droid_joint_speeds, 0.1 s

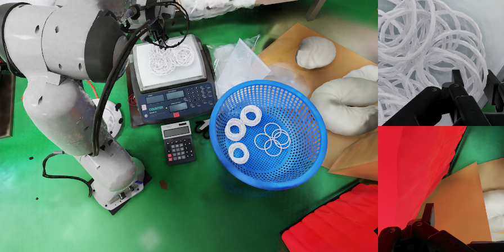R joints -4 -63 -6 -160 -3 126 -9, 348 -361 399, 48 -2 -88, -1 100 -3, 89. L joints 1 5 32 -130 -7 137 41, 458 590 178, 5 0 -100, 9 100 0, 30. Camera 55 3 963, 26 27 -93, 71 -71 0

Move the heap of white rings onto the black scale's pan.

[0.00, 0.00, 0.00, 0.00, 0.00, 0.00, 0.00, 0.00, 0.00, -0.01, 0.00, 0.00, 0.00, 0.00, 0.00, 0.45]
